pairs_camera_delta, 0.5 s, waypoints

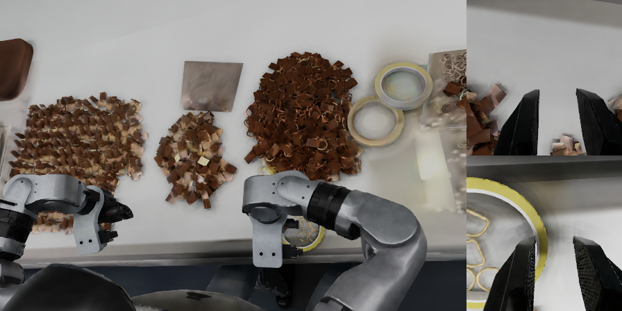R 80 140 693, 19 46 87, -98 2 20, 24. L -228 131 744, 38 39 84, -92 24 30, 24. Camera 705, -36 -25 -90

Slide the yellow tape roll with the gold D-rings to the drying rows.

R: position x=-29 y=+3 z=+9 rotation rx=-0.6 ry=+0.1 rz=-0.4 grip=-1 | L: position x=+14 y=+5 z=-2 rotation rx=-0.1 ry=+0.0 rz=+0.0 grip=-1
